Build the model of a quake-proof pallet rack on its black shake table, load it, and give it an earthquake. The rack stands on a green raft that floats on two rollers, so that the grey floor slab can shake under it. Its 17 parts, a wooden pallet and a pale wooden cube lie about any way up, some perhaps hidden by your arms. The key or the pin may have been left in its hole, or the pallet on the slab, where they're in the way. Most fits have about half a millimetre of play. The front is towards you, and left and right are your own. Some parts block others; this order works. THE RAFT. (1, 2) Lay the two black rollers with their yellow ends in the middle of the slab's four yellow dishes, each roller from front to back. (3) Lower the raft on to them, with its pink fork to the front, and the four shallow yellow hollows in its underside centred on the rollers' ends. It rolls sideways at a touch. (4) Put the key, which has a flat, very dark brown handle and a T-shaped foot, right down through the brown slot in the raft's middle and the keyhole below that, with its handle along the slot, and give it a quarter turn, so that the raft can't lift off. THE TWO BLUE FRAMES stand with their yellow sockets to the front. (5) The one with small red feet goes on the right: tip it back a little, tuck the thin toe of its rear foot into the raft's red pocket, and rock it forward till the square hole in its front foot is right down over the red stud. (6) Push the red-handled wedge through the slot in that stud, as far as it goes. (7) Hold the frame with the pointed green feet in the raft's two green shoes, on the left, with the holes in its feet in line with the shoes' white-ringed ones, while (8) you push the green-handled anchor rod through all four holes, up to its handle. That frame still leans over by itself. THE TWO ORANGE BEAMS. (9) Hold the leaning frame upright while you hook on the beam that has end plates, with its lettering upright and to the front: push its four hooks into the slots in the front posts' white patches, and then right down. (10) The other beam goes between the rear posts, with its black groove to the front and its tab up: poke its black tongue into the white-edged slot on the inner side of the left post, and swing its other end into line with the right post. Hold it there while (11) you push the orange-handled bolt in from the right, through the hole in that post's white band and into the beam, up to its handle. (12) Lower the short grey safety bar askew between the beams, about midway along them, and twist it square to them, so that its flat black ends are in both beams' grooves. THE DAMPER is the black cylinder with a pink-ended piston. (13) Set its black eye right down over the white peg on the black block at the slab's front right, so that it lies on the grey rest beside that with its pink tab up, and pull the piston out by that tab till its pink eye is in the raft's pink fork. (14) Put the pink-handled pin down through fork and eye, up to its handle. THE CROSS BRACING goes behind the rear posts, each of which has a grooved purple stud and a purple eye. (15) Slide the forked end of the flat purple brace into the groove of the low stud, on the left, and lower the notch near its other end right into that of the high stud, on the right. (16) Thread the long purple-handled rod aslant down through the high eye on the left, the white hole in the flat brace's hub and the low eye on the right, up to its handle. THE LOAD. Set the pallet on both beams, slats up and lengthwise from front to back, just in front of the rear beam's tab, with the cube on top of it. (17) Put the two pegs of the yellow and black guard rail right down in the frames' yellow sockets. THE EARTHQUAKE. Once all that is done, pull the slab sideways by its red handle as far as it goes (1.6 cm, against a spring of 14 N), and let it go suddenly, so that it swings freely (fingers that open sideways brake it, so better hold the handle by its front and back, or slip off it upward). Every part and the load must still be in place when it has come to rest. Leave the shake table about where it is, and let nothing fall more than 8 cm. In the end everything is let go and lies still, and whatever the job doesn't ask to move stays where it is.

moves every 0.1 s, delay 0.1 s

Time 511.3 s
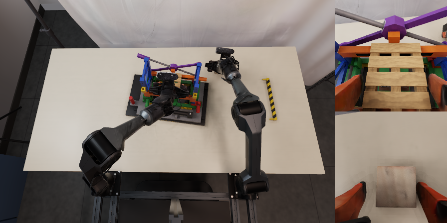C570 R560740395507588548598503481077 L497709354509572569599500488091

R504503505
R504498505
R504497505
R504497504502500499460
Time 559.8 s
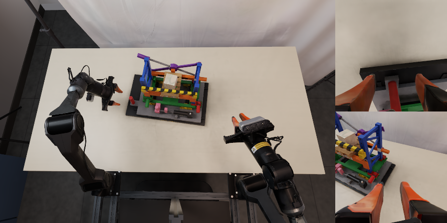C570 R556675305476550583596498529026 L433732349546589504515488598054

L491474495503502502500
L493474490504506504500
L498474484509513509505
L504474479514518512505
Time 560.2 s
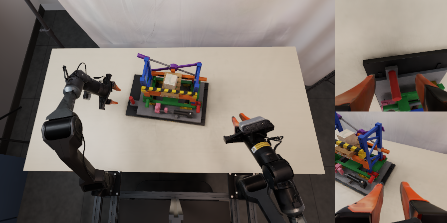C570 R556675305476550583596498529026 L432724347545589506518485597055

L508471474519524516500
L510469473523528518500
L508468474526529520500
L507468475527529520500
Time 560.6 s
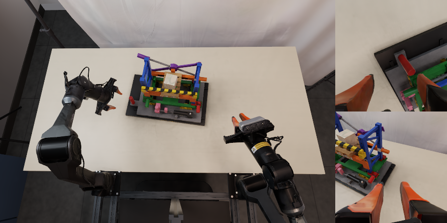C570 R556675305476550583596498529026 L436713337534593513545472584059

L505468476528529520500
L504467477529528520500
L503466478531528521500
L503465479532527521500
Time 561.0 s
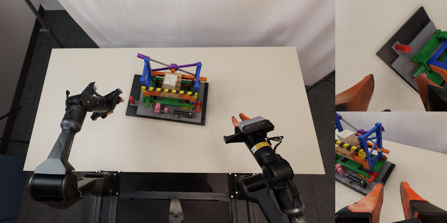C570 R556675305476550583596498529026 L439703328524592530572463559059

L502464480532527521500
L502463480533526521500
L503463479533525521500
L503463479533524520500
